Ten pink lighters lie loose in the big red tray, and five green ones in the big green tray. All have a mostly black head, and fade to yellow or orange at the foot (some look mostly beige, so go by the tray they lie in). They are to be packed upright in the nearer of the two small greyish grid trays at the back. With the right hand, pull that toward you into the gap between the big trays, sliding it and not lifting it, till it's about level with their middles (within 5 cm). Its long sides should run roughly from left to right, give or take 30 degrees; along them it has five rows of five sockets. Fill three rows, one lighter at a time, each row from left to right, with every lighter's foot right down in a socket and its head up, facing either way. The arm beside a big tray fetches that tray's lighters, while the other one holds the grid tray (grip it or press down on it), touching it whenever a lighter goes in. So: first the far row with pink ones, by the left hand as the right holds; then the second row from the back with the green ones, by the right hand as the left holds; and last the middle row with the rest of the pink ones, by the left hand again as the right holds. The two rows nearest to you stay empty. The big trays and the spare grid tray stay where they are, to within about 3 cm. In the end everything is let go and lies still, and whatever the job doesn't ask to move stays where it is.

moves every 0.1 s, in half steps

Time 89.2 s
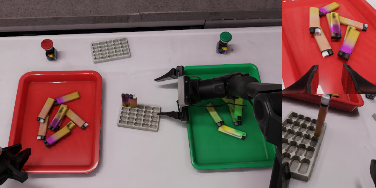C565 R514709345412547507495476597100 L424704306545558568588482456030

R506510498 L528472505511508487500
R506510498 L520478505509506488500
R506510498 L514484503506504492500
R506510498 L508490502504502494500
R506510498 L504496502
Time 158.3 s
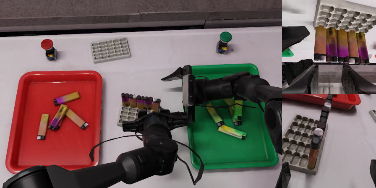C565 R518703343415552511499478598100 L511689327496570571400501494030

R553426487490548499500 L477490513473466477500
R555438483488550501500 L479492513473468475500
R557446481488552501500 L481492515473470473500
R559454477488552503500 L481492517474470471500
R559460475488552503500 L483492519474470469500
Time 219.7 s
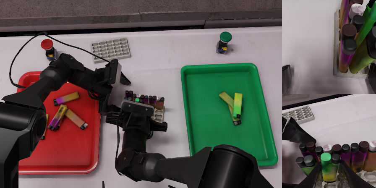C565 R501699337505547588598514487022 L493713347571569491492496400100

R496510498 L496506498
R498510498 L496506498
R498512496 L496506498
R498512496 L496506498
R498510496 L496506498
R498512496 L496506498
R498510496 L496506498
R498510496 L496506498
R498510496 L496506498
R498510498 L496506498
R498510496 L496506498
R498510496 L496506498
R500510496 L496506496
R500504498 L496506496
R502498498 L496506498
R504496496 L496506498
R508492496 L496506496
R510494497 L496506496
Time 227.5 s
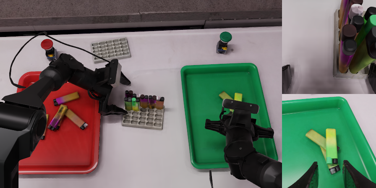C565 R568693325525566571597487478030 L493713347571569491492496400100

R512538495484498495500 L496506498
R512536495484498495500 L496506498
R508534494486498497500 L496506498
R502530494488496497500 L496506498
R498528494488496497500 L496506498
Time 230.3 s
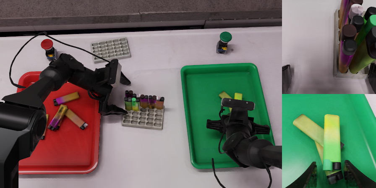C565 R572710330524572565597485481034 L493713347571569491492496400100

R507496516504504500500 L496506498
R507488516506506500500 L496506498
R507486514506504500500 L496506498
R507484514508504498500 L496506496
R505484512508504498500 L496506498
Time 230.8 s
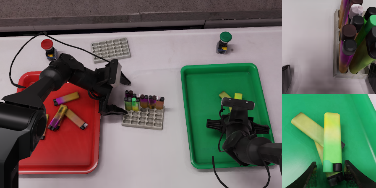C565 R573711331524573564597485481034 L493713347571569491492496400100

R505484512508504500500 L496506498
R505484512508504498500 L496506498
R506486508506504498500 L496506498
R504488506 L496506498
R502494502 L496506498
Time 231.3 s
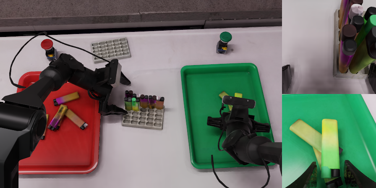C565 R573710332525571566597485479034 L493713347571569491492496400100

R500496502 L496506498
R500496502 L496506498
L496506498
L496506498
L496506498
L496506498
L496506498
R498500500500500502493 L496506498
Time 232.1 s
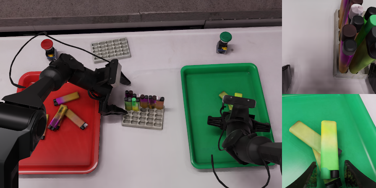C565 R574709333526570566597485479033 L493713347571569491492496400100

R498500500500500502493 L496508498
R498500500500500502486 L496506498
R498502498500500500486 L496506498
R498502498500500500487 L496506498
R500502498500500500488 L496506498
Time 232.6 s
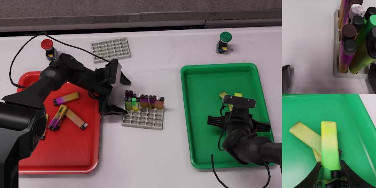C565 R574709333526570566597485479022 L493713347571569491492496400100

R502502498500500500493 L496506498
R502502498498500500493 L496506498
R500486498498500500493 L496506498
R498470498 L496506498
R492456500504484500490 L496506498
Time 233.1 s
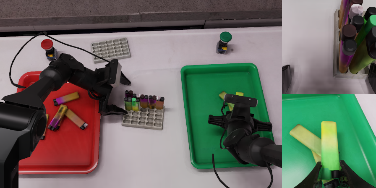C565 R574706333525570567597485479022 L493713347571569491492496400100

R484450501508470500490 L496506498
R474458501506458496490 L496506498
R470468494502452492490 L496506498
R466476492501450488490 L496506498
R464478492499450486490 L496506498
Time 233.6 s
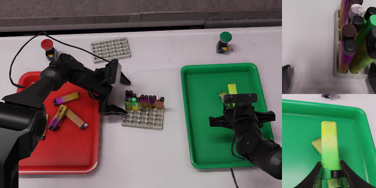C565 R568696334507565576598483506022 L493713347571569491492496400100

R462482492499450484490 L496506496
R460482494497452482490 L496506498
R460484494497454480490 L496506498
R460482496499456478490 L496506498
R462478502501456476490 L496508498
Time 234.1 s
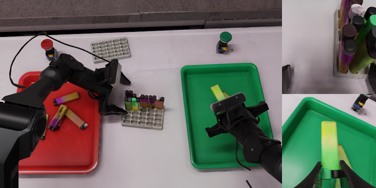C565 R560693332491566574590473535022 L493713347571569491492496400100

R460476504503458474490 L496506498
R458476504501458474490 L496506498
R458478502501460474490 L496506498
R458480502504460472490 L496508496
R456482502504458472490 L496506498
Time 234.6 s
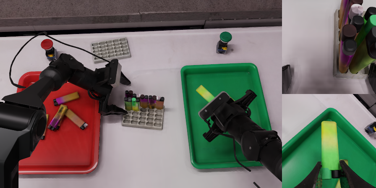C565 R552689332481568571570458559022 L493713347571569491492496400100

R456482502504458472490 L496506498
R456482502504458472490 L496506498
R456482502504458472490 L496508498
R456484502503458474490 L496506498
R456488500503458474490 L496506498
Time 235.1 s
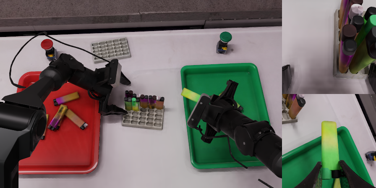C565 R543685331473570566536444575022 L493713347571569491492496400100

R456492500501460474490 L496506498
R454496500499462474490 L496506498
R456498500500462472490 L496506498
R458500500502462470490 L496506498
R460502500502462468490 L496506498
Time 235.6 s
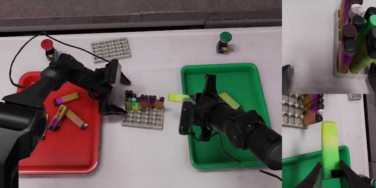C565 R534683331469574560503438578022 L493713347571569491492496400100

R460502498504464466490 L496506498
R462502498504464466490 L496506498
R464504500504466466490 L496508496
R466504500506468466490 L496506496
R466506500506468464490 L496506498
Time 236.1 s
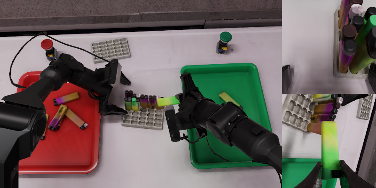C565 R527682331471578556472437572022 L493713347571569491492496400100

R468506500508468462490 L496506498
R470506500508470462490 L496506498
R472506500510472460490 L496506498
R476506501510472460490 L496506496
R478508503512474459490 L496506498
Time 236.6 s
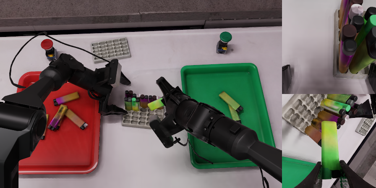C565 R519682331477579556439443555022 L493713347571569491492496400100

R482508503512474459490 L496508498
R484508503514476457490 L496506498
R488508505516476457490 L496506498
R490508505518478455490 L496506498
R496506508519480453490 L496506498
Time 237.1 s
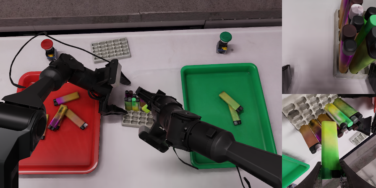C565 R512684331484578561417456535022 L493713347571569491492496400100

R497506510521480453490 L496506498
R503504512523482451490 L496506498
R505504514525482451490 L496506498
R513500513520492463490 L496506498
R519498517516498469490 L496506498
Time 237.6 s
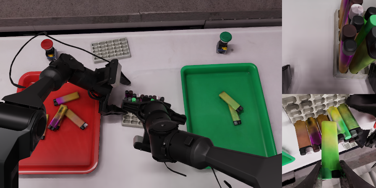C565 R508686331490573568405472516022 L493713347571569491492496400100

R521498519513500473490 L496506498
R519500521516500471490 L496506498
R519500519516498469490 L496506498
R521494519515502475490 L496506498
R527488517513504481490 L496506498
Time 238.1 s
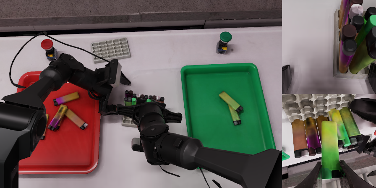C565 R506689332492571570402480509022 L493713347571569491492496400100

R531484516511508483490 L496506498
R531484514509508484490 L496506498
R531484514509508484490 L496506498
R531486514509508484490 L496508498
R529488512509508486490 L496506498
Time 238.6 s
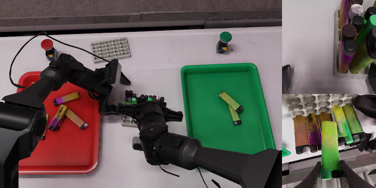C565 R507688333495570572402483510022 L493713347571569491492496400100

R524490509507506490490 L496506498
R516494507504504492490 L496506498
R510496503 L496506498
R506498502 L496506498
L496506498
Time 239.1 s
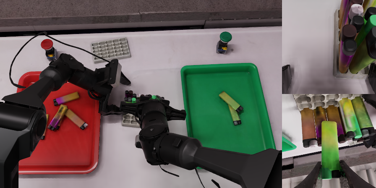C565 R509687334500568573402487512022 L493713347571569491492496400100

L496506498
L496506498
R498510502498496500490 L496506498
R496522504496492500490 L496506498
R492532504494490502490 L496506498
R492540504492488502490 L496506498
R498534500494492502490 L496506498
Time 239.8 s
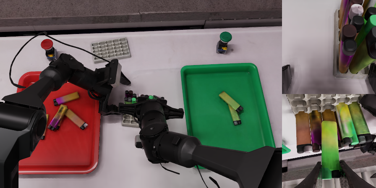C565 R508690335495569572401487506022 L493713347571569491492496400100

R500532500496496502490 L496506498
R500528500 L496506498
R502530500 L496506498
R504524498 L496506498
R502522500 L496506498
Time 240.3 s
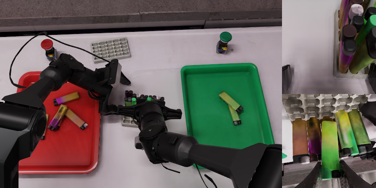C565 R506694336494569572401487504022 L493713347571569491492496400100

R498520502 L496506498
R496520506 L496506498
R496516506 L496506498
R496508506 L496506498
R500502504 L496506498
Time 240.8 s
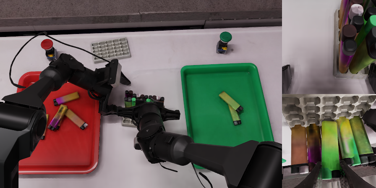C565 R506697336495570571401489504022 L493713347571569491492496400100

L496506498
L496506498
L496506498
L496506498
L496506498
L496506498
L496506498
L496506498
L496506498
L496506498
L496506498
R498500500 L496506498
R498504500 L496506498
R498506500 L496506498
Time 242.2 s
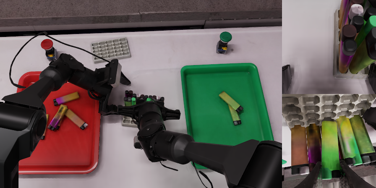C565 R506697337495570571401487505022 L493713347571569491492496400100

R498508500 L496506498
R502508500 L496506498
R506510498 L496506498
R508510498 L496506498
R512508499 L496506498
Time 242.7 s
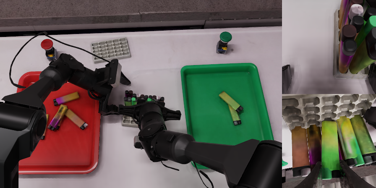C565 R507698337494570571401485507022 L493713347571569491492496400100

R512506497 L496506498
R512504497 L496506496
R512506497 L496506498
R512508497 L496506498
R508512496500498494490 L496506498
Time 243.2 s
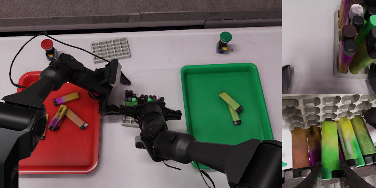C565 R507698337493570571401484506022 L493713347571569491492496400100

R506514496500498494490 L496506498
R502516498500498494490 L496506498
R498520496498498494490 L496506498
R498516498498498494490 L496506498
R496512500500498494490 L496506498
R496512500500498494490 L496506498
R496512500498500494490 L496506498
